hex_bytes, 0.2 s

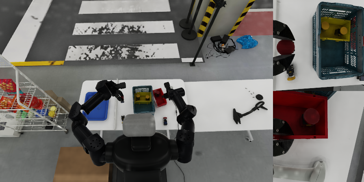R 260 1424 726, -12 91 39, 96 0 30, 8. L -163 1237 619, 34 94 2, 5 0 -100, 33. Camera 1489, -2 87 49, 100 2 0

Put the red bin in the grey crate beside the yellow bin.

81185B711800800800FFF800800800800800800D62
